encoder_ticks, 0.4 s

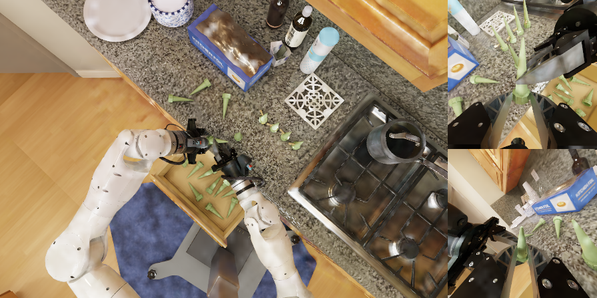R joints -52 -98 37 -70 65 16 -5, 512 345 96, 50 86 -11, 64 -45 -63, 17. L joints 24 -11 -29 -81 -28 21 -66, 507 374 80, 43 -40 -81, -85 -49 -21, 30. Camera 397 250 952, 13 7 -99, 51 -86 0
1458,936,2464,1252,2791,2230,1995,17,2320,1923,1720,1128,1725,2288,1302,30

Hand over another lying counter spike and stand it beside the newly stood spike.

1458,933,2464,1252,2790,2229,1992,0,2319,1924,1719,1125,1727,2290,1301,44
